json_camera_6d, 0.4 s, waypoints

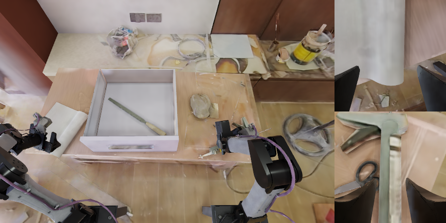R 365 154 915, 75 -3 66, 37 84 -39, 43. L -594 152 898, 23 -11 97, 92 35 -18, 86. Camera 977, 1 -45 -89
{"right": {"position": [0.365, 0.154, 0.915], "rotation": [0.550, -0.534, -0.642, 0.371, 0.845, -0.385], "gripper": 0.043}, "left": {"position": [-0.594, 0.152, 0.898], "rotation": [0.315, -0.932, -0.180, 0.921, 0.346, -0.179], "gripper": 0.086}}

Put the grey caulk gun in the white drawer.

{"right": {"position": [0.379, 0.184, 0.955], "rotation": [0.550, -0.572, -0.609, 0.344, 0.819, -0.459], "gripper": 0.075}, "left": {"position": [-0.594, 0.152, 0.898], "rotation": [0.316, -0.932, -0.180, 0.921, 0.346, -0.178], "gripper": 0.087}}
